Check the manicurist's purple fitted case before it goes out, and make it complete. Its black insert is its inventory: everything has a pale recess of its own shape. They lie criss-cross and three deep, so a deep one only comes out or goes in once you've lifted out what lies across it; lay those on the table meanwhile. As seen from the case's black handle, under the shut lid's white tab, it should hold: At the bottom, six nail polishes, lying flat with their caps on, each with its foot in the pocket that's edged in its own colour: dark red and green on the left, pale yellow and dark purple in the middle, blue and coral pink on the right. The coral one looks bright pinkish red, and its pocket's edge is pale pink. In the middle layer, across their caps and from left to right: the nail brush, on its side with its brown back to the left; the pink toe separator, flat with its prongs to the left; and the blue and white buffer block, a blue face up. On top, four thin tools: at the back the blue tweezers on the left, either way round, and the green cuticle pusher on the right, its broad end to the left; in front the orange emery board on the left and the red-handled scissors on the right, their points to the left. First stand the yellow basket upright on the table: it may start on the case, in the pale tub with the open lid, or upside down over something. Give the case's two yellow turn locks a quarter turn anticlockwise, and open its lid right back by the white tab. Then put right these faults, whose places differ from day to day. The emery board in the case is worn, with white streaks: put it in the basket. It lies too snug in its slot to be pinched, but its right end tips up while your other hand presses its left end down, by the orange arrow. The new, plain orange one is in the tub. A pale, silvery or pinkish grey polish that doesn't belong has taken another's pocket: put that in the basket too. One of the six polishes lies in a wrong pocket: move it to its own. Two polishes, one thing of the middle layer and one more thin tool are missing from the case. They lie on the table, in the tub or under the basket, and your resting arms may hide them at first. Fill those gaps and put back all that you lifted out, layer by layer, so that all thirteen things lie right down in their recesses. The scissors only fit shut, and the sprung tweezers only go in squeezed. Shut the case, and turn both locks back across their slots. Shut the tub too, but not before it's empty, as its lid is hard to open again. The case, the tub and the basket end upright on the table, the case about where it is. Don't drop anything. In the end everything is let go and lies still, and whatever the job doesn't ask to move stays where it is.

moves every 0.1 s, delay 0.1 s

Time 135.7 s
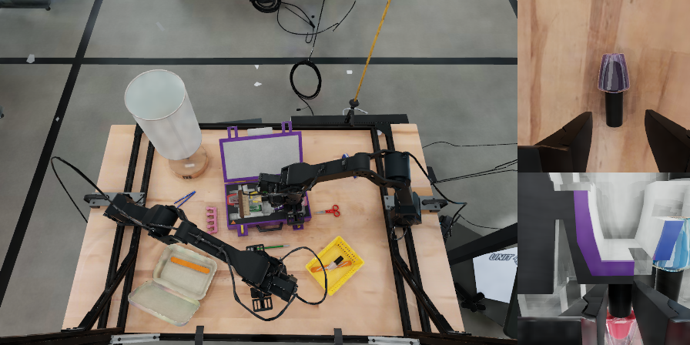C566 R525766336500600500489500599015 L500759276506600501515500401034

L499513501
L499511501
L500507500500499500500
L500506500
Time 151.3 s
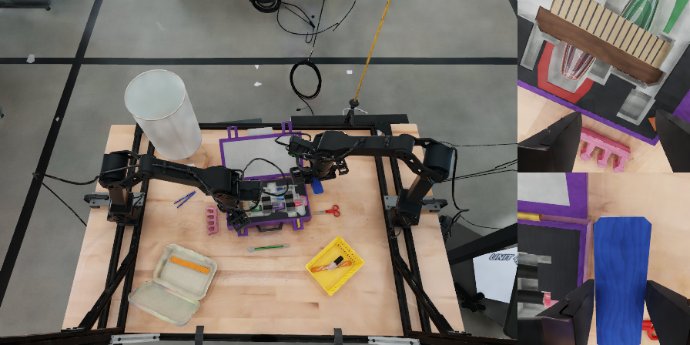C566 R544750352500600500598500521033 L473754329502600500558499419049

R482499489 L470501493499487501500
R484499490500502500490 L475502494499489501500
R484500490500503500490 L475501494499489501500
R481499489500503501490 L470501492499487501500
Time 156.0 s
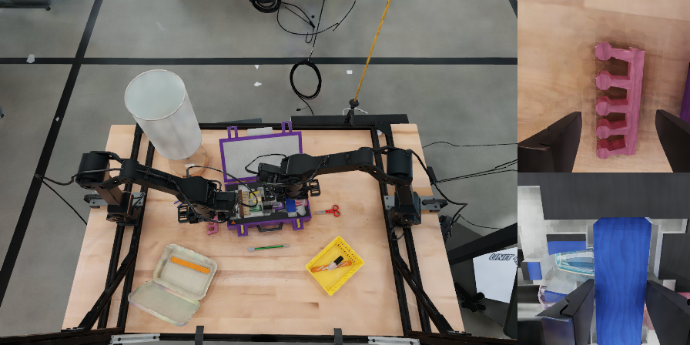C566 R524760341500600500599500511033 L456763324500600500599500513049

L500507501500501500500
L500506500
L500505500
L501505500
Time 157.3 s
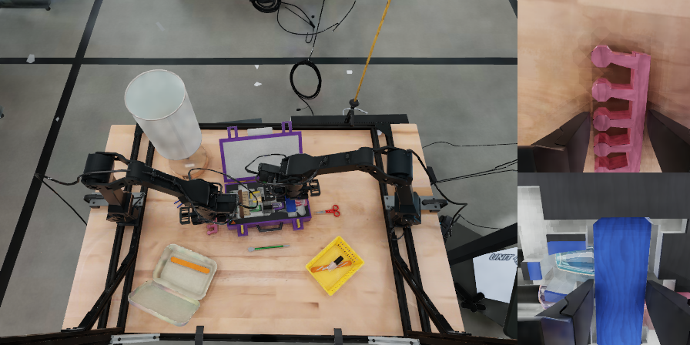C566 R524760341500600500599500510041 L456767324500600500599500512033

L500500500500500500467
L500500500500500500467
L500500500500500500467
hold
R501489500
R502478500
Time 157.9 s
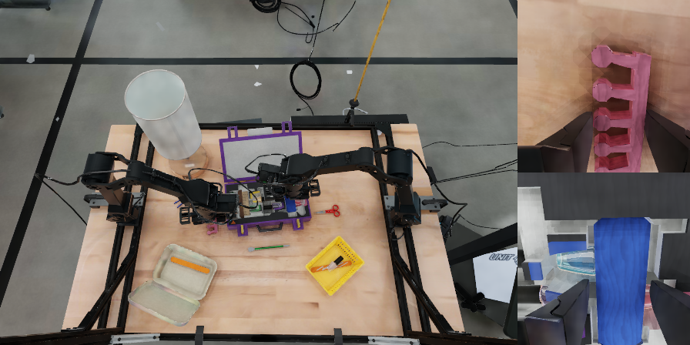C566 R524759341499600500599501510040 L456767324500600500599500512033

R500482500501476500484
R500494500502453500484
R499500500502440500490
R500501500502441500500
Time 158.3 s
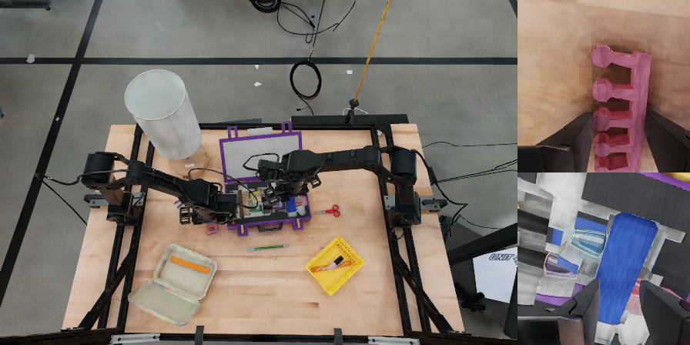C566 R524754341500600500581500558024 L456767324500600500599500512033

R498499486501458500500
R495497471500476500500
R494496473500490500500
R494496473500489500500
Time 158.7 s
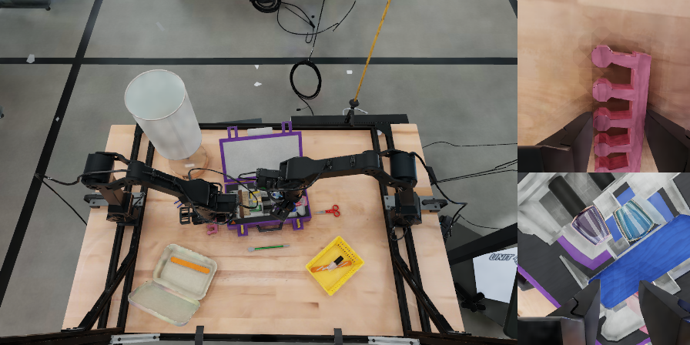C566 R523753332499600500550500587024 L456767324500600500599500512033

R495496470500487500500
R495496473500489500500
R495496474501489500500 L500494500
R494496469501487500500 L499488500
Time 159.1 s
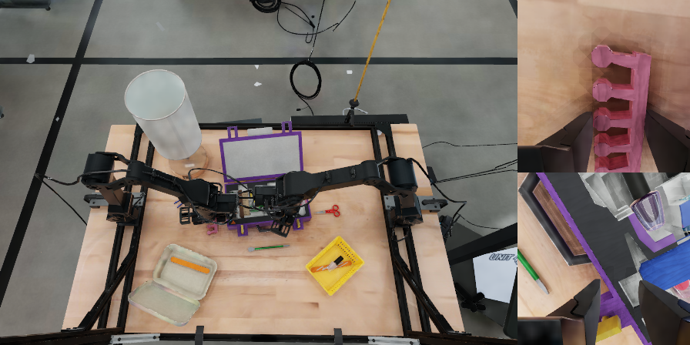C566 R521752322500600500537500593024 L456767324500600500599500512033

R496497473500488500500 L501488500
R496497477500490500500 L505480502
R495497476500490500500 L510470504
R494495471500488500500 L512464505
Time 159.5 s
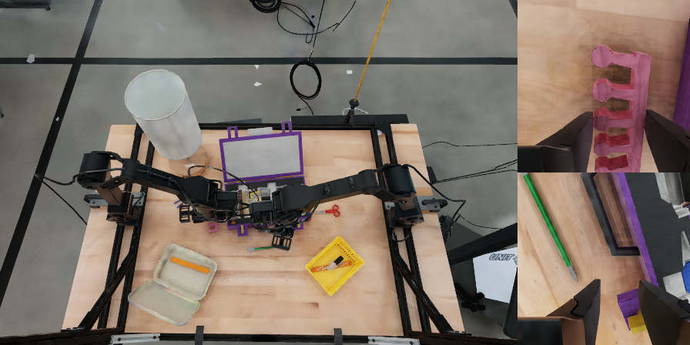C566 R518750311499600500521500598024 L458759324500600500599500512033

R495497477500490500500 L516468506
R497497482500492500500 L522471507
R498498486500494500500 L519478506
R498498487500495500500 L523487508
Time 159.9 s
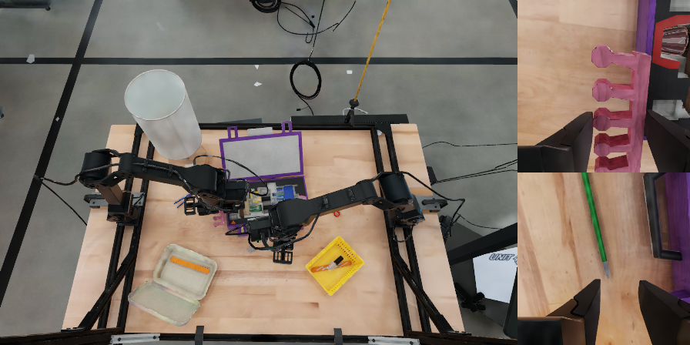C566 R517749303499600500509500600024 L466747327500600500599500512033

R497498486500494500500 L530493511
R497499486501494500500 L532495511
R497499486500494500500 L532496510
R498499486500494500500 L534498511
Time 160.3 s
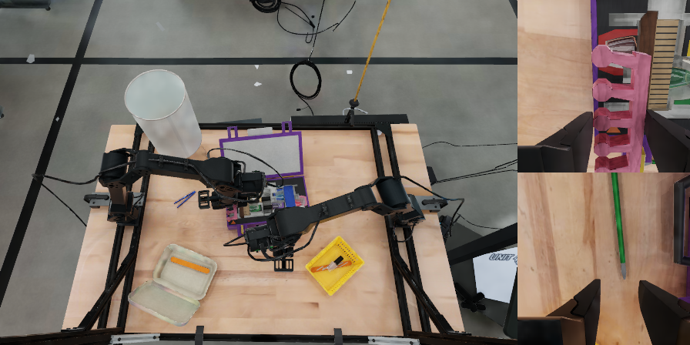C566 R516749297499600500501500600024 L478746330499600500599501512033

R498498487500494500500 L535498511
R497498486500494500500 L535501512
R497498486500494500500 L534502512
R498498487500494500500 L531502511
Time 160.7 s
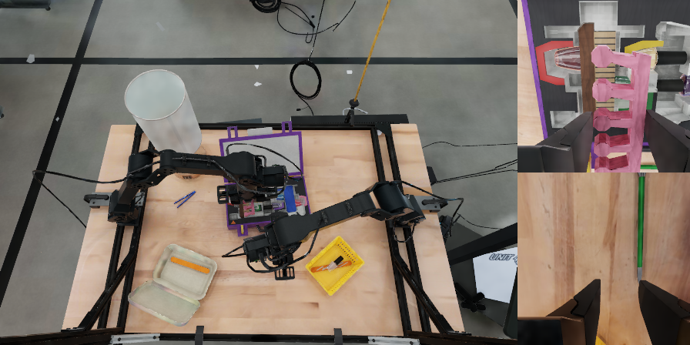C566 R515748292499600500493500600024 L492746335499600499599501512033

R498499492501497500500 L519501506
R499501497 L513506504
L511511503
L511511503
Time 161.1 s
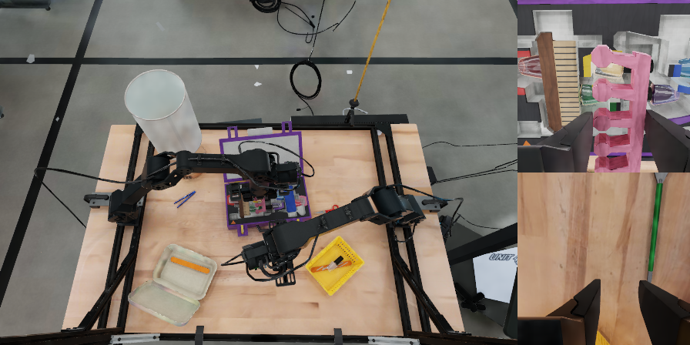C566 R514747289499600501489499599024 L498749337499600499599501512033

L509509503
L508507503
L507505502
L505504501
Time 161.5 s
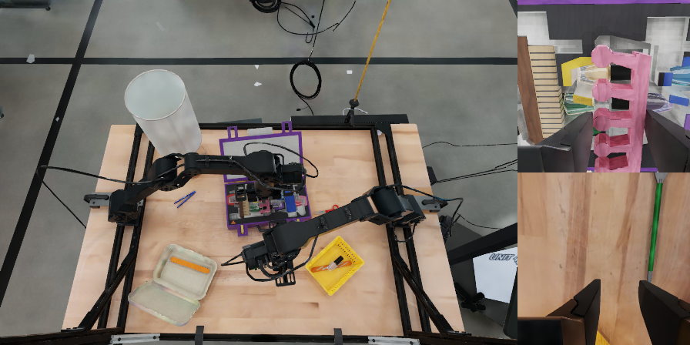C566 R514748289499600501489499599024 L502753338499600499599501512033

L504503501
L504504501
L503503501
L503503501
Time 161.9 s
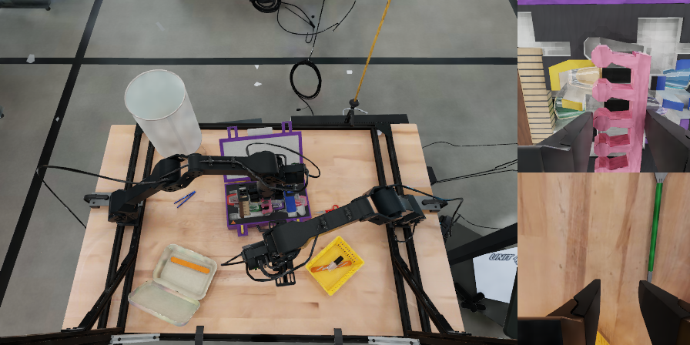C566 R514748289499600501489499599024 L503754338499600499599501512033

L503502501
L502501501
hold
hold
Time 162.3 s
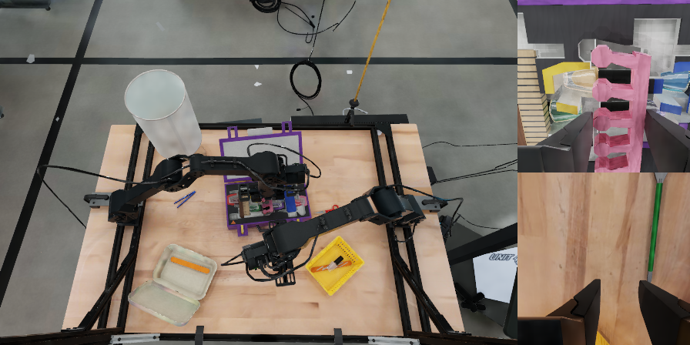C566 R514748290499600501489499599024 L503755338499600499599501512033

hold
L501501500501500499490
L501502501
L501504501
L500504500
L500505500
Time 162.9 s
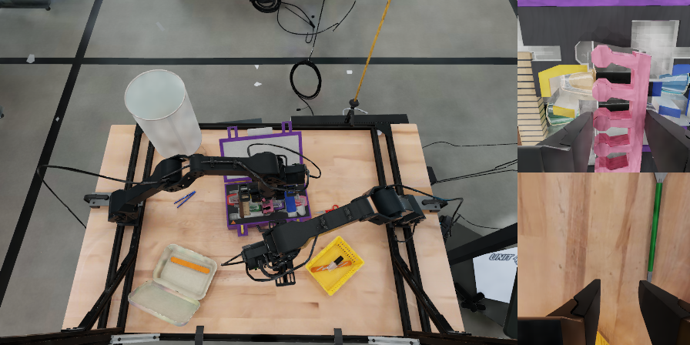C566 R514748290499600501489499599024 L504756339500600500599500512033

L500506500
L501505500
L501505500
L500506500
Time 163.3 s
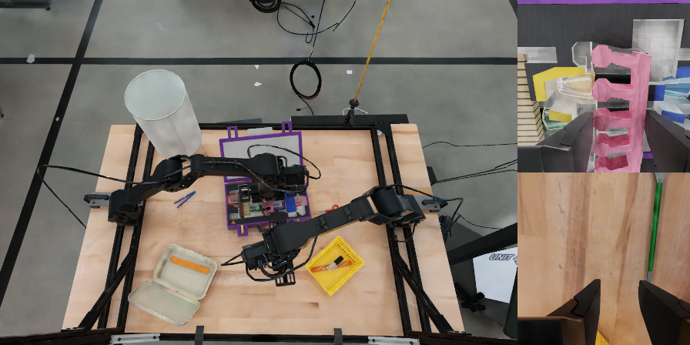C566 R514748290499600501489499599024 L504758339500600500599500512033

L500506501
L500506500
L500505500
L500505500
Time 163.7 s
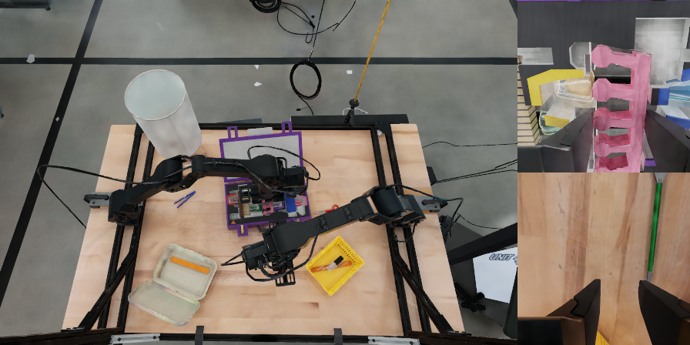C566 R514748290499600501489499599024 L504759339500600500599500512034

L500500500
L500500500
hold
hold
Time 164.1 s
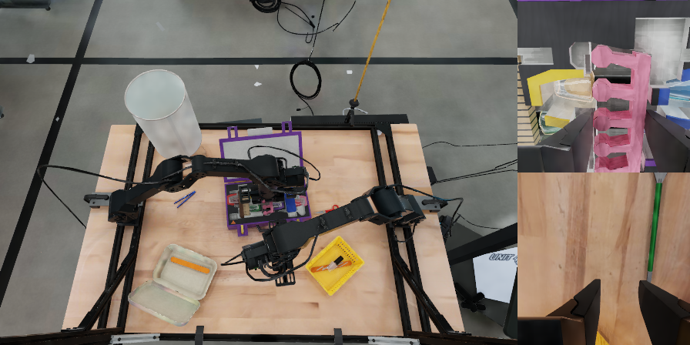C566 R514748290499600501489499599024 L504759339500600500599500512034

hold
L501499500
L500498500
L499499500
L499500499499500499490
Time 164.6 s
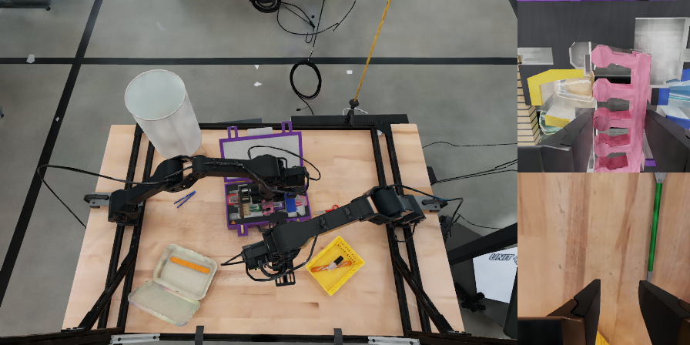C566 R514748290499600501489499599024 L504759339500600500599500512034

L500502499
L500504501
L500505501
L500505500
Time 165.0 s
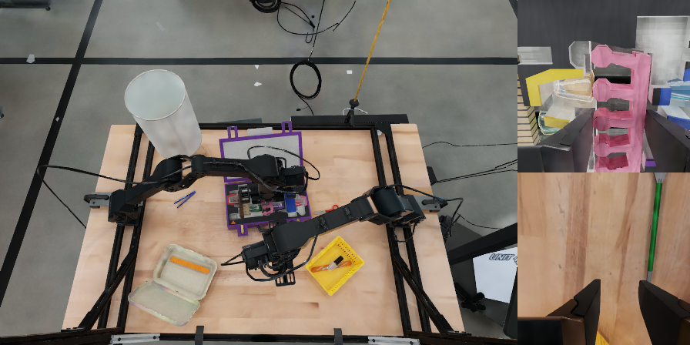C566 R514748290499600501489499599024 L504760338500600499599500512034

L500506500
L500505500
L500503500
hold
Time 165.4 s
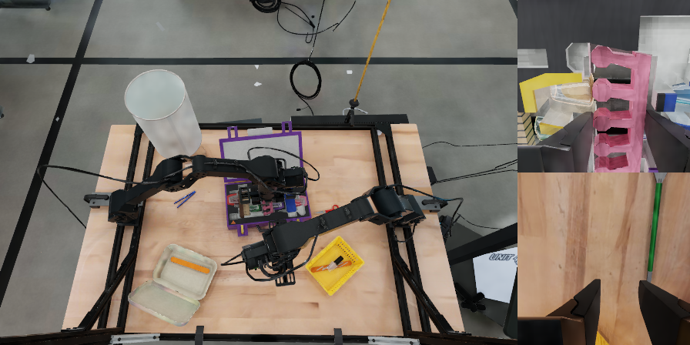C566 R514748290499600501489499599024 L504761338501600499599500512034

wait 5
L500500500500499500514
L500500500500500500507
L499501500500500500506
hold
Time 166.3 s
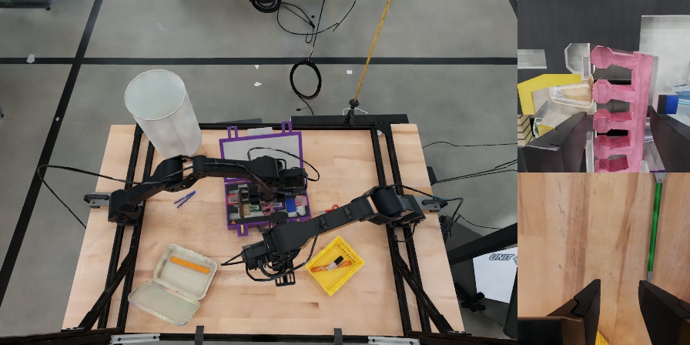C566 R514748290499600501489499599024 L504762338500600499599500512041

hold
hold
hold
R497503502 L500487500
R494506505 L500474500
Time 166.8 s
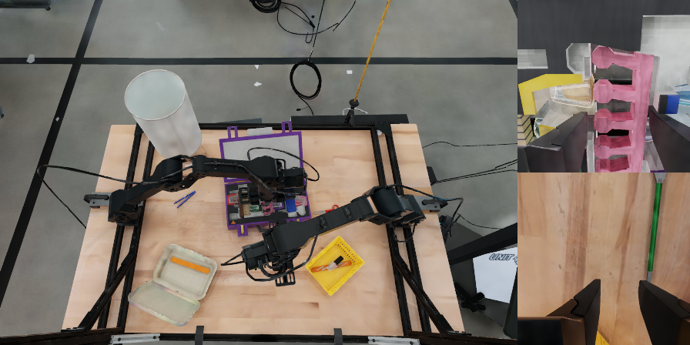C566 R514748290499600501490499599024 L504761339501600499599499512041

R493507506 L485480501500506499489
R493507505 L470494502501512500489
R494505504 L470503503501513500494
R494504504 L471502502501513500500
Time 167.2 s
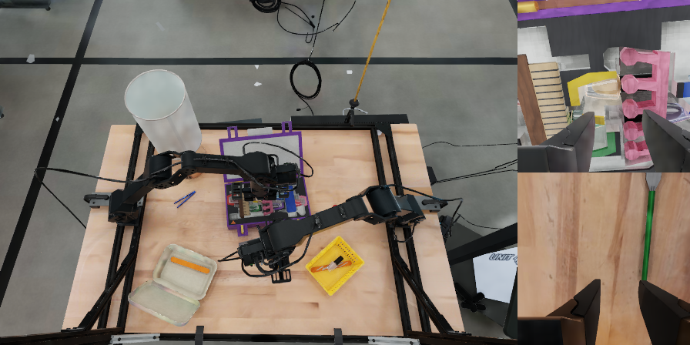C566 R511751292499600501490499599024 L495756339500600499600500500031

R495506504 L466501502501514500500
R495505503 L471501502501513500500
R495505503 L471501502501513500500
R494505504 L467501503501514500500
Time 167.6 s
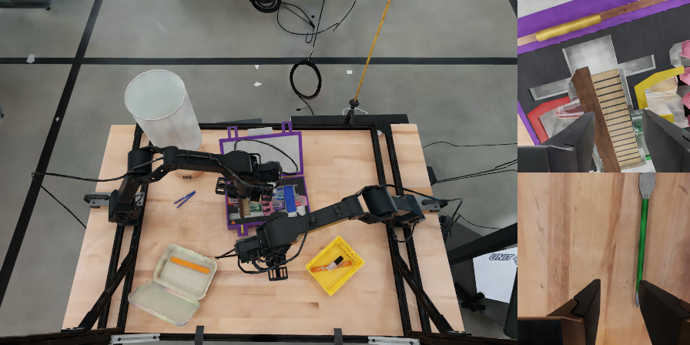C566 R509753294499600501490499599024 L483756340500600499598499482031

R495504504 L471502502501512500500
R495505503 L471502502501513500500
R494506504 L467502502501514500500
R494505503 L470501503501513500500
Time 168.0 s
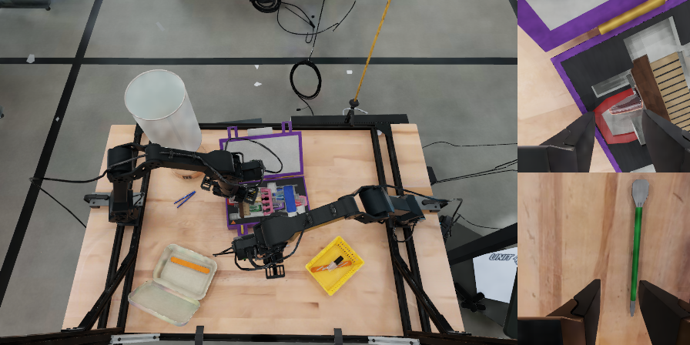C566 R507755295499600501490499599024 L470757342500600500593499463031

R494504504 L470501502501513500500
R494505504 L467501503501514500500
R495505504 L471502502501513501500
R495505504 L471502502501513500500
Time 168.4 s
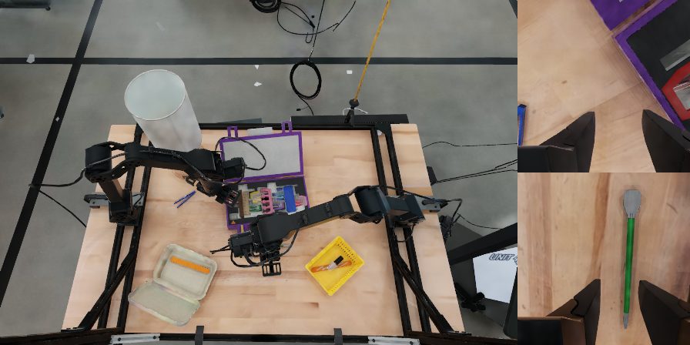C566 R505758297500600501490499600024 L458757343500600500584500446031

R494506504 L467501502501514500500
R495505503 L470502503501512500500
R496503503 L471502503501513500500
R497502502 L470502503501513500500
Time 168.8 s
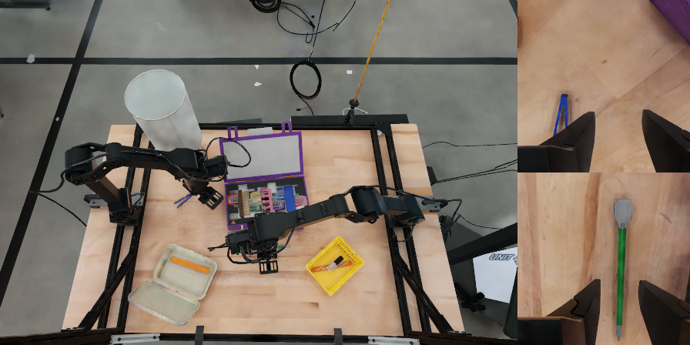C566 R503760299500600501490499600024 L446757344501600500575499434031

R497502501 L472502503501512500500
L484501501501507500500
R499501500 L488504501501505500500
R499500500 L488506501500506500500
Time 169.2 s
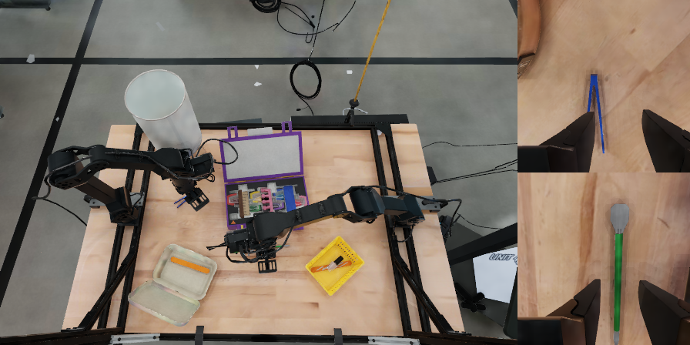C566 R503760299500600501490499599024 L438758345501600500566500425031

R499501501 L488507501500506500500
R499501500 L491506501500505500500
R499500500 L493504501501504500500
R499500500 L494503501501503500500
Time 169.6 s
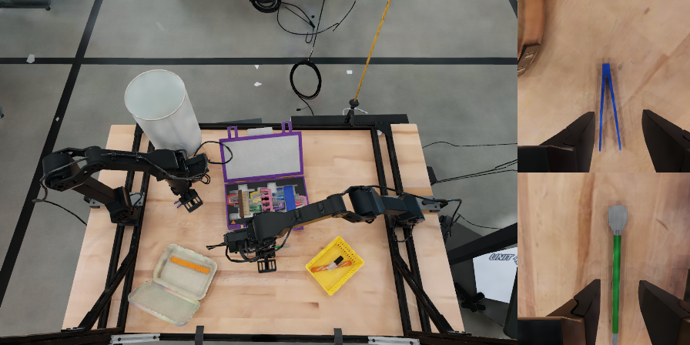C566 R502761300499600501490499599024 L434761345501600500560500420031

L495502501500503500500
R499500500 L496502500
L496502500500502500500
R500500500 L496502500501503500500
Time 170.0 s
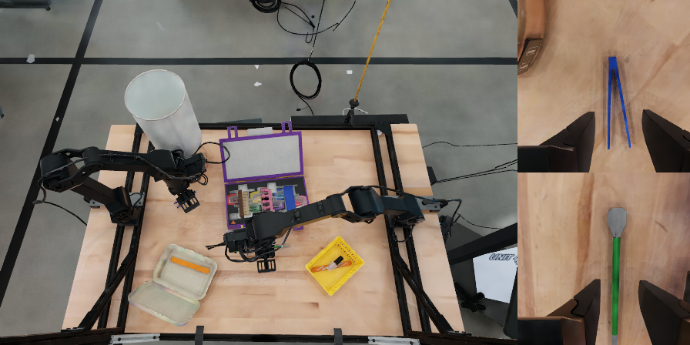C566 R502761300499600501490499599024 L432762345500600500557500418031

R500500500 L496502501
L498501501
hold
hold
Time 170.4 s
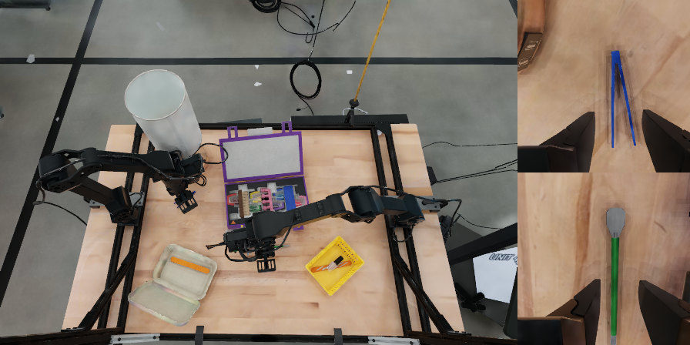C566 R502761300499600501490499599024 L431762345501600500556500417031

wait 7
R500502500
R500505499
R500506500
R500505499
R501505499
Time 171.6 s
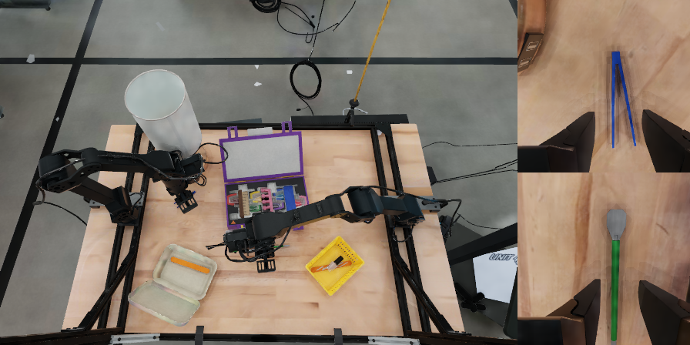C566 R502763300499600501490499599024 L431762345501600500556500417031

R500505500
R500506500
R500505499
R501505500
